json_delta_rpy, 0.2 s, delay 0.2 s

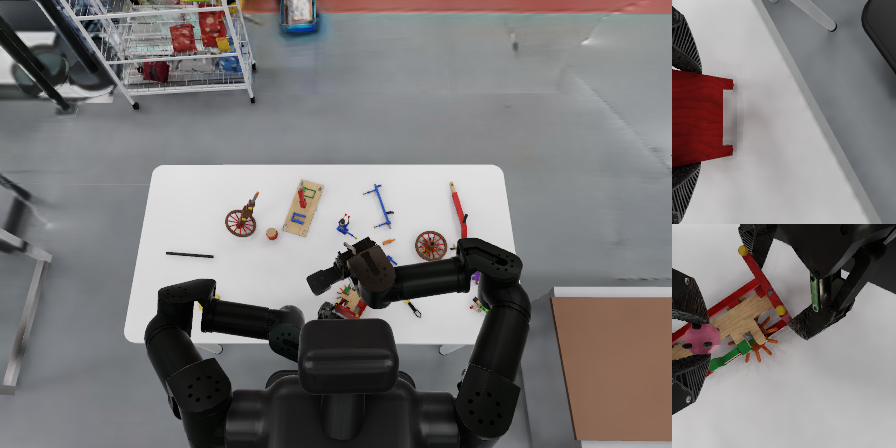R 342 -37 119, -1 -1 -100, 88 47 -1, 27. L 274 -15 37, 44 -25 -86, 50 86 0, 74. Camera 29 1 1346, 37 1 -93, 1 -100 -1

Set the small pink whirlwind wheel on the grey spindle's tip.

{"right": {"position": {"x": -4.3, "y": 6.0, "z": -7.8}, "rotation": {"roll": -0.3, "pitch": -0.6, "yaw": 0.7}, "grip": 0.00}, "left": {"grip": 0.35}}
